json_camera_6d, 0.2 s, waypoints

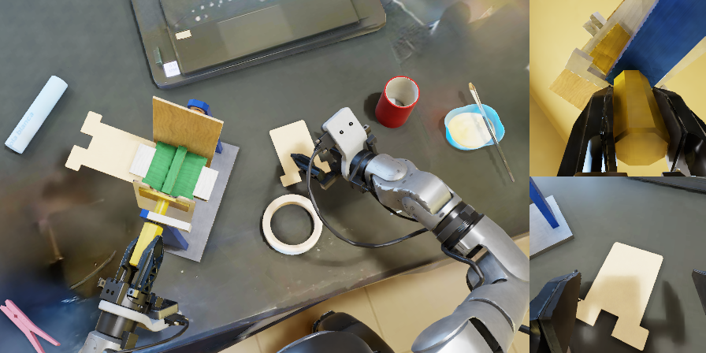R 80 -57 972, -61 -38 69, 72 -63 29, 79. L -157 89 818, 31 -91 27, -78 -8 63, 26. Camera 979, 0 -30 -95
{"right": {"position": [0.080, -0.057, 0.972], "rotation": [-0.327, -0.679, -0.657, 0.718, -0.631, 0.295], "gripper": 0.079}, "left": {"position": [-0.157, 0.089, 0.818], "rotation": [0.548, 0.408, 0.730, -0.776, -0.077, 0.626], "gripper": 0.026}}

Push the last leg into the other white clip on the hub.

{"right": {"position": [0.072, -0.050, 0.979], "rotation": [-0.305, -0.753, -0.583, 0.819, -0.520, 0.243], "gripper": 0.080}, "left": {"position": [-0.157, 0.088, 0.819], "rotation": [0.549, 0.408, 0.730, -0.776, -0.075, 0.626], "gripper": 0.000}}
